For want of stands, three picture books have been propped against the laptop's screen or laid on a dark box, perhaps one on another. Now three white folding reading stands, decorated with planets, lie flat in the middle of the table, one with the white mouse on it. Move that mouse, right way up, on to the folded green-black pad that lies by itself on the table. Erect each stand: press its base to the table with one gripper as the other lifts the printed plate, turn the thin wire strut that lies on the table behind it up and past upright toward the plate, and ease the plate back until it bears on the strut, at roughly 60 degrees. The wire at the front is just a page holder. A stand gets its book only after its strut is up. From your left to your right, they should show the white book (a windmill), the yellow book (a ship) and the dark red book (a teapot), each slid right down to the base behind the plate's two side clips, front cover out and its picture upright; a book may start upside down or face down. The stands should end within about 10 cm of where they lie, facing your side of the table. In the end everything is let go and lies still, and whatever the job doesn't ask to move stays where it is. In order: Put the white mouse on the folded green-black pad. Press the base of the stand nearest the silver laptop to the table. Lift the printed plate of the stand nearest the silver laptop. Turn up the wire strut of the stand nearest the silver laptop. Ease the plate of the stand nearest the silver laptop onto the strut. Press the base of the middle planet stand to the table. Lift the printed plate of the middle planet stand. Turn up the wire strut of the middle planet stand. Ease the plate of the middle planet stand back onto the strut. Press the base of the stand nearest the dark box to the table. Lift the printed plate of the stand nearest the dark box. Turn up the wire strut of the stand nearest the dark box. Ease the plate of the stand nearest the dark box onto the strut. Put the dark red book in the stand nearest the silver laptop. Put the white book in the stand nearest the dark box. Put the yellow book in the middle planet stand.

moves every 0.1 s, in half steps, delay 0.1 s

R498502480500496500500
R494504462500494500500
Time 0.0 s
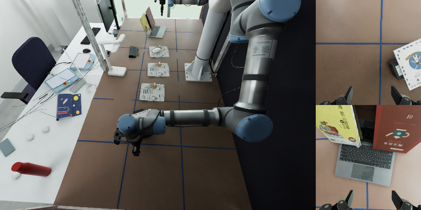C557 R512701729497600492508508599087 L472698307505600503504497600088

R489510419502486499500
R486514387502482499500
R480518349504474501500
R477520319504470501500
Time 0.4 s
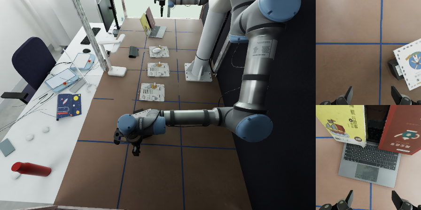C557 R511701721498600492504508600087 L472698307505600503504497600088

R475522300504466501500
R473524288504464501500
R474524282503464501500
R470524277503462501500
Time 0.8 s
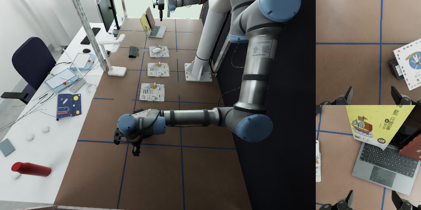C557 R508704699499600494490506599087 L472698307505600503504497600088

R472524276503462501500
R471524274504462501500
R472524276504464501500
R472524276504464499500
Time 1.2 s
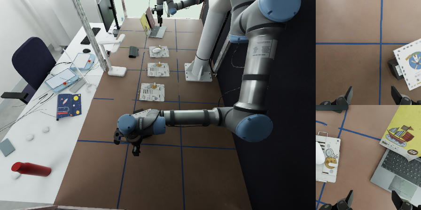C557 R504707672499600496475504597087 L472698307505600503504497600088

R472524276504464499500
R474524276504464499500
R474524276504462501500
R474524276504462501500
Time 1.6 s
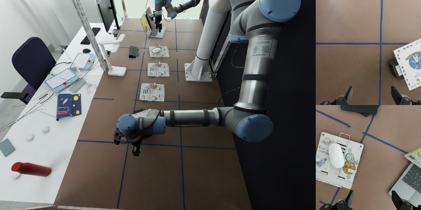C557 R500710646500600498461502592087 L472698307505600503504497600088

R474524284504464501500
R476524290503464501500
R480542328502472499500
R484558361502476499500
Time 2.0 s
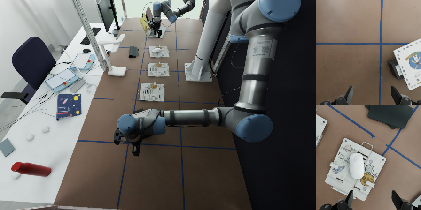C557 R497713620500600499447501585087 L472698307505600503504497600088

R490566407502484499500
R495566443502490499500
R498550467
R499534484
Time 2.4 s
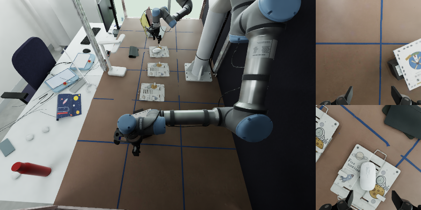C557 R495720607500600500441500580087 L472698307505600503504497600088

R499518490
R500510494
R501504496
R501502496
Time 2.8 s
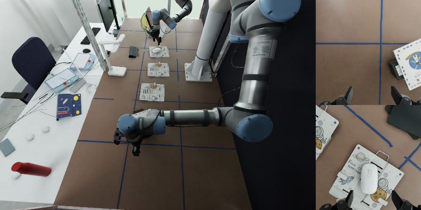C557 R495723606500600500440500580087 L472698307505600503504497600088

hold
hold
hold
R501520497
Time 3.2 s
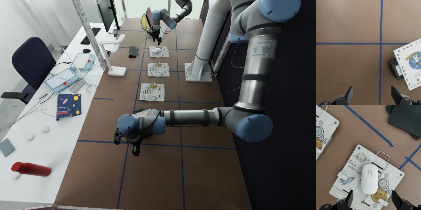C557 R495724605500600500440500580087 L472698307505600503504497600088

R501540496498502501500
R502570493498504501500
R503592491
R504598492
R505598496
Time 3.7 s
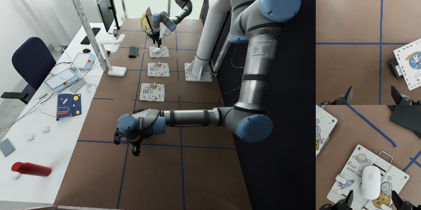C557 R495731604500600500441500581087 L472698307505600503504497600088

R503586497
R502574499
R500552500
R500534500
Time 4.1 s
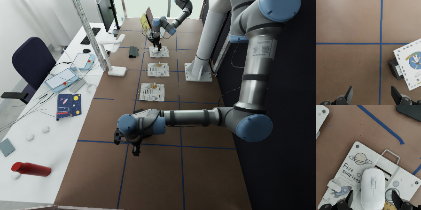C557 R496741603500600499441501581087 L472698307505600503504497600088

R501518502
R501508502
hold
hold
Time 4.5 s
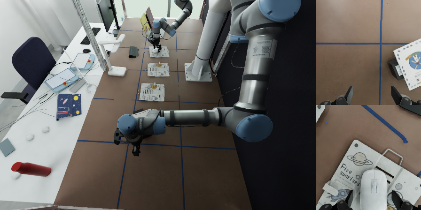C557 R496744603500600499441501581087 L472698307505600503504497600088

hold
R501500502500502500460
R501500502500502500460
R500502500500502500460
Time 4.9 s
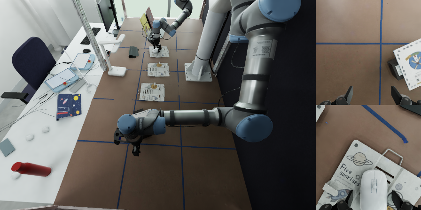C557 R496745603500600499441501581087 L472698307505600503504497600088

hold
R500502500500500500460
R500502500500500500460
R500500500500500500460
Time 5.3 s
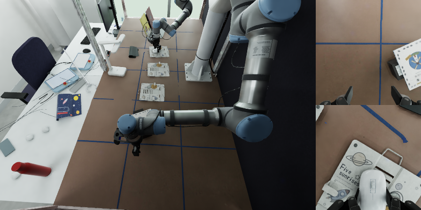C557 R496745604500600499442501581060 L472698307505600503504497600088

R500500500500500500460
R500478500500500500460 L504502520502500499460
R500456500 L508504537502500499460
R491416499500508500490 L518508578506498500460
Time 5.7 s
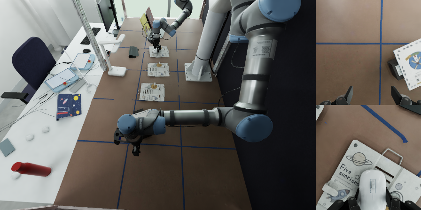C557 R496744604500600499442501581060 L472698308505600503504497600088

R481382500498518501490 L526512611508498500490
R455396497493548504490 L534516649512496498460
R432420496489574505490 L541520678515496500460
R410450493485596507490 L545522696515496500460
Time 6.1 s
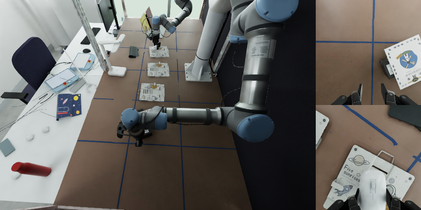C557 R494734604500600499449501586060 L475699320505600506503493600048

R396472491483610507490 L548524707516496499460
R388486491483616507490 L550524713516496499462
R386494492482620508490 L553524716516496499476
R384496492482622510490 L554522718516496499490
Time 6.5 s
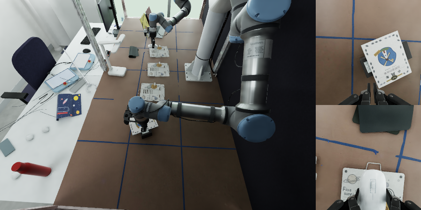C557 R482730603495600494490506599060 L480702344505599513502487599009

R384498492482622510490 L554522718516496499493
R382498493482622510490 L554522718518496497500
R382498493482622510490 L554522718518496497500
R382498493482622508490 L554522718518496497500
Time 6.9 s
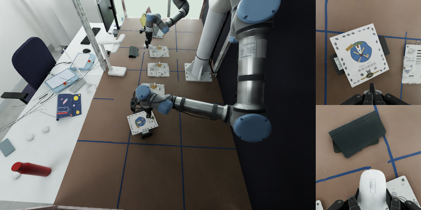C557 R469730602487599491539513591060 L486705370505598520500480598000

R382498493482622508490 L552522719516496499500
R382498493482622508490 L550522721516496499500
R382498493482622510490 L550522721516496499500
R382506493484616509490 L550520713516496499500
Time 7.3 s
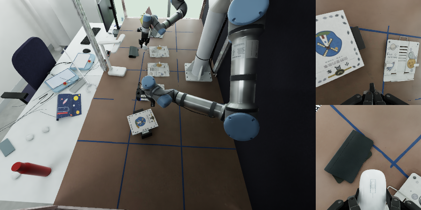C557 R455731601480598493578521559060 L492708396506596526498474597000

R382514493484610509490 L548520705516496499500
R391532492487586506490 L542518682515496500500
R398546494491564505490 L538516662515496500500
R417552495493540504490 L530512629510498499500
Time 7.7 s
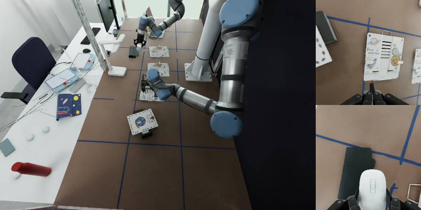C557 R442733600474597497595526518060 L497711420506594532496468595000

R431552494497522503490 L524508604508498500500
R453538496499512503490 L518504570506498500500
R470524497 L512502544
R482512497 L506500525
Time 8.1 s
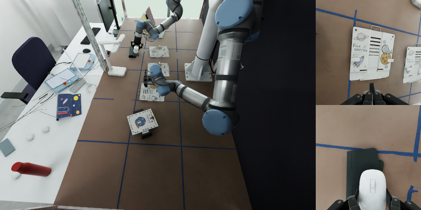C557 R433739600473596499596527505060 L500712433505593536495464593000

R491504497 L502500514
R494500495 L502498508
R497498497 L501498504
R499496496
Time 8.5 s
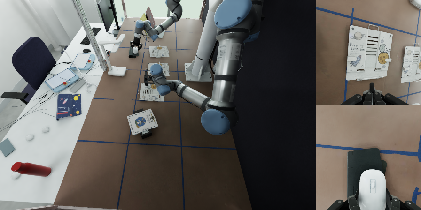C557 R432741599472596499596528504060 L501712436505593537494463593000

R499498498
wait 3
R499506498
R497516497497502499490
R497520497
R497524497
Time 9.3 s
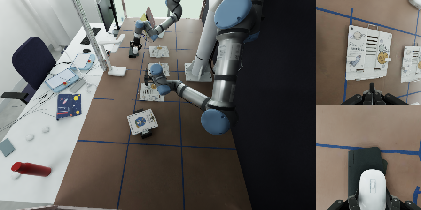C557 R431741599472596499596528504059 L501712436505593537495463593000

R497524497
R499522498
R499518498
R500512500
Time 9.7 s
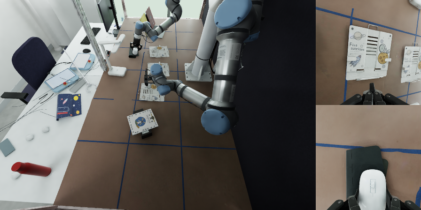C557 R431743599473596499596527503059 L501712436505593537495463593000

R500508500
R500506500
R500504500
hold
